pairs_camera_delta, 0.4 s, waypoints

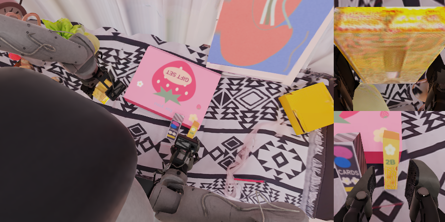R 83 103 896, 34 -69 64, 92 39 -7, 37. L -251 -87 942, 5 31 95, -63 75 -21, 86. Camera 1009, 1 -21 -98

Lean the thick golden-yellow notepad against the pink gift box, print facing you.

R: grip=+1 | L: position x=+22 y=+13 z=-10 rotation rx=-4.6 ry=+2.6 rz=-25.6 grip=-41
